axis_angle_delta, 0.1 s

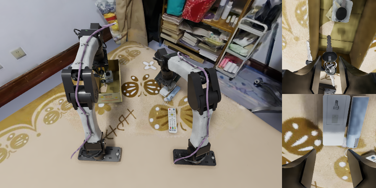R 382 -97 82, 28 -20 -94, -61 -79 -1, 61. L 396 260 185, 28 10 -95, 24 -97 -3, 34. Camera -188 31 846, 55 1 -83, 4 -100 1

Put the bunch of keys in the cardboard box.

right position: 0.5 -0.4 -0.2; rotation: -0.45 -0.13 -0.88 3.4; gripper: 6.2
left position: 0.1 -0.7 1.8; rotation: -0.16 -0.89 -0.42 5.5; gripper: 0.0
